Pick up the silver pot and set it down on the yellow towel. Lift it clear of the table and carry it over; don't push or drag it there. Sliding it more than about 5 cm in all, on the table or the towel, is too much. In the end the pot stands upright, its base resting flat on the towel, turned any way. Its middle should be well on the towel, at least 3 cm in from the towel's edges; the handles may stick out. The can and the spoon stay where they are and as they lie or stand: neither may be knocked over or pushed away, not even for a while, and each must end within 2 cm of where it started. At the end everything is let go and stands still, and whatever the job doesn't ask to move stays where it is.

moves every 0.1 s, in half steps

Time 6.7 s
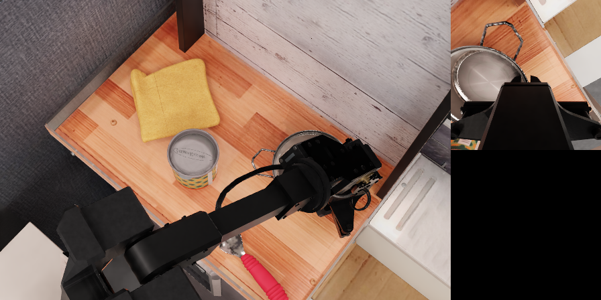C569 R528674299499600500469499595010

R455470541502470500491
R446468549502472500491
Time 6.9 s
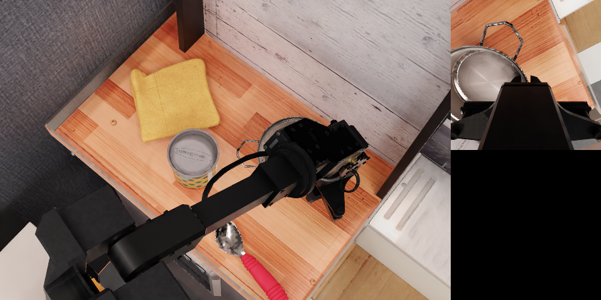C569 R524671303499600500460499592010

R444468548500472500491
R442472548500472500491
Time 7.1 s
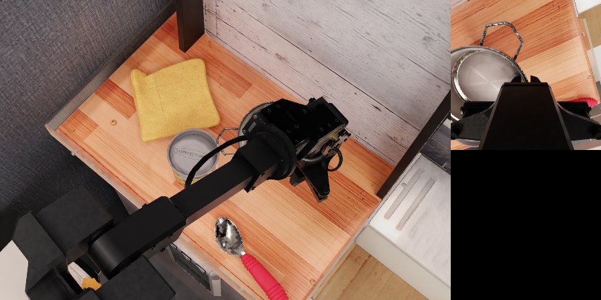C569 R519668307498600500453499588010

R440474550502474500491
R442476550502474500491
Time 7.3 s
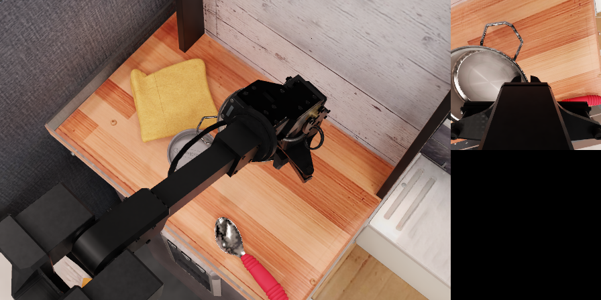C569 R513666311499600500445499584010

R441480552500474500491
R439486553500474500491
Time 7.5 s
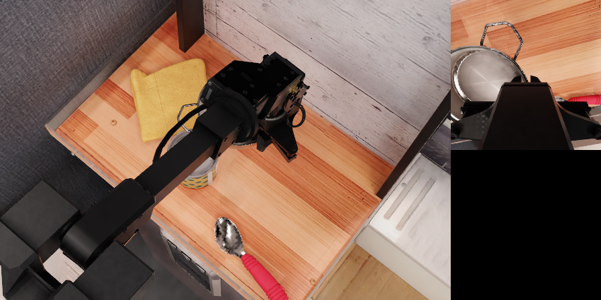C569 R508663316499600500438499579010

R439488553502474500491
R437496551500476500491
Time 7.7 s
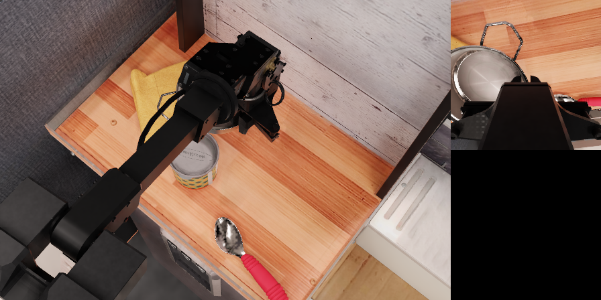C569 R503662321499600501432499574010

R437504553500476500491
R437514551498474500491
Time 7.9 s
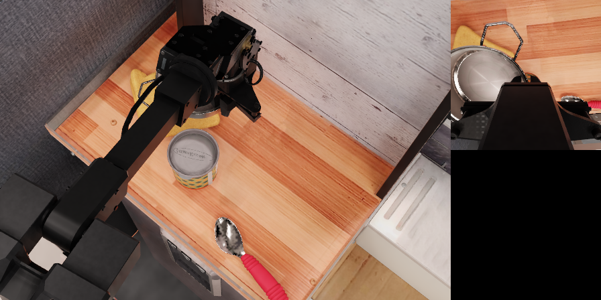C569 R497661326500600503427498568010

R445536541498474500491
R455556533498472500491
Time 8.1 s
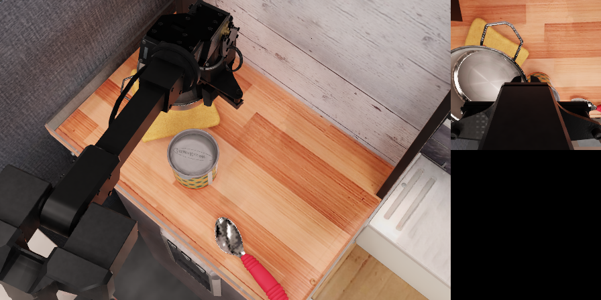C569 R492664330500600502422499562010

R468554523496478503491
R480554510496488503491
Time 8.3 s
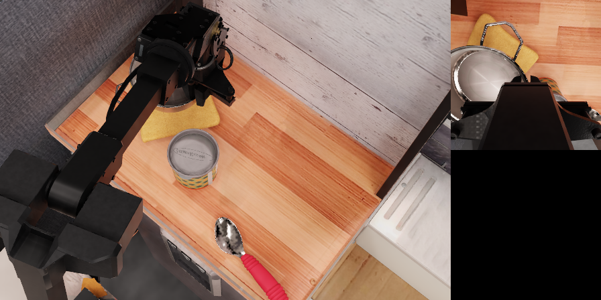C569 R490669332499600500418499557010

R489556504
R494552499
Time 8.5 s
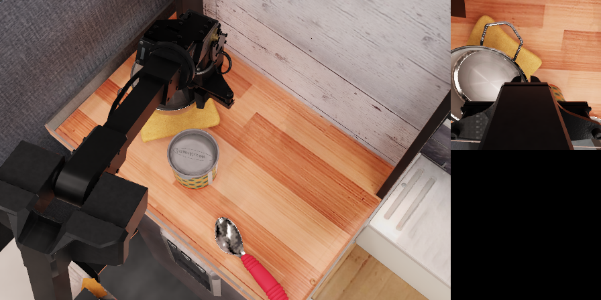C569 R490674332499600500418499557010

R493534497
R493530497
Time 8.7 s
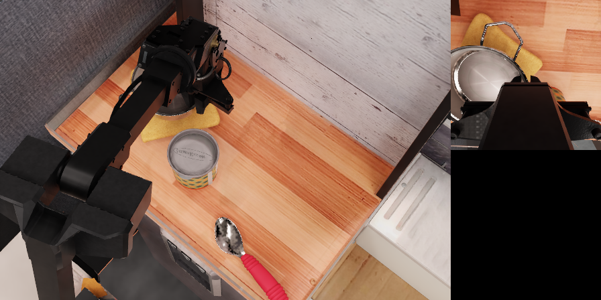C569 R490676332499600500418500557010

R494532499
R493532497
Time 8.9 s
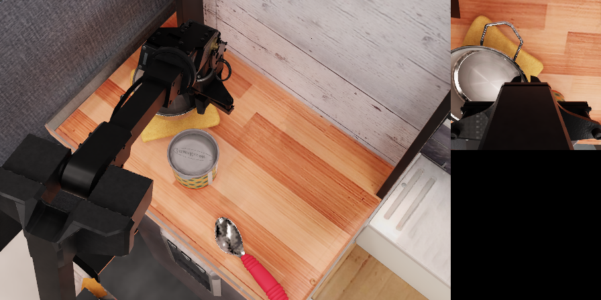C569 R490678333500600501418499557010

R493528497
R493522497
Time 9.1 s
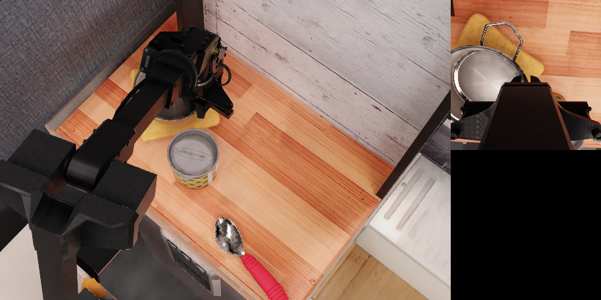C569 R490680332499600499418500557010

R493522497
R493524497
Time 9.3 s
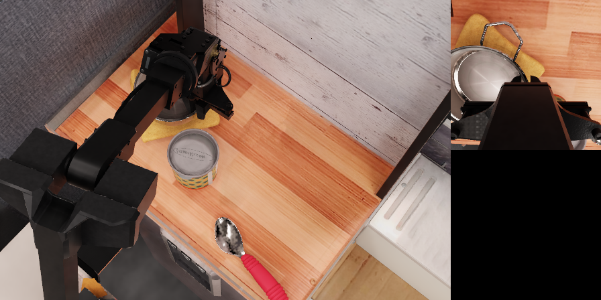C569 R490681332500600500418500557010

R493526497
R494520499
